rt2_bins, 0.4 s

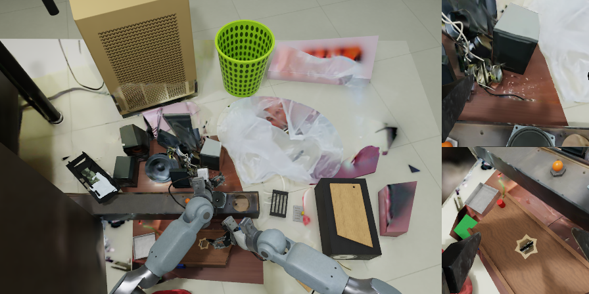R 386 40 250, 28 68 -67, 75 -59 -29, 90. L 638 70 266, 77 -5 -63, 8 -98 17, 101. Camera 74 -16 1528, 48 3 -88, 2 -100 -2

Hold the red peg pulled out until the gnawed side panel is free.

0 111 155 112 119 127 148 29 126 134 116 142 143 109 0
